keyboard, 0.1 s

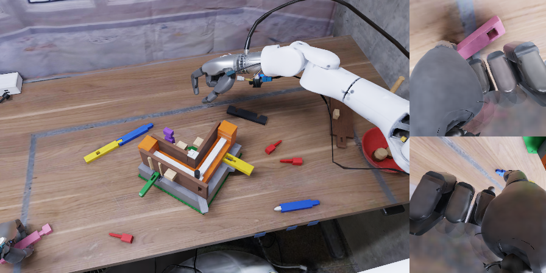R -12 710 624, -41 88 -22, 51 3 -86, 26, tips -31 -139 247, -30 -175 249, -8 -135 151, 11 -139 143, 32 -146 135. L -474 873 253, 9 99 10, -66 -1 75, 22, tips -21 152 239, -20 181 239, 0 141 147, 18 144 139, 35 150 128. Camera 883, 0 83 56, 100 0 0

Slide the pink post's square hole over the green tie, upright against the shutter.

R> z2 L> d1 r8 x22
